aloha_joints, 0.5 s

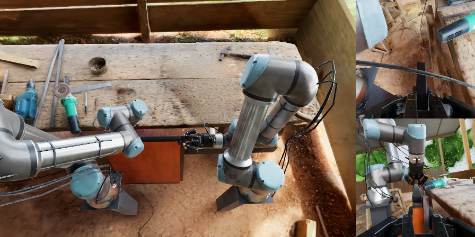R joints 75 -57 150 -87 -13 3, 232 -15 46, 3 100 3, 99 -3 -16, 29. L joints 32 -101 142 -96 -78 32, 237 336 61, -12 58 -80, 99 -2 -16, 20. Camera -194 25 1074, 47 -3 -88, -4 -100 1
[0.557, -1.768, 2.476, -1.668, -1.364, 0.564, 0.23, 1.310, -1.003, 2.626, -1.514, -0.233, 0.057, 0.33]

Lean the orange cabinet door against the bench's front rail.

[0.525, -1.676, 2.552, -1.833, -1.386, 0.539, 0.00, 1.298, -0.795, 2.631, -1.729, -0.245, 0.062, 0.00]
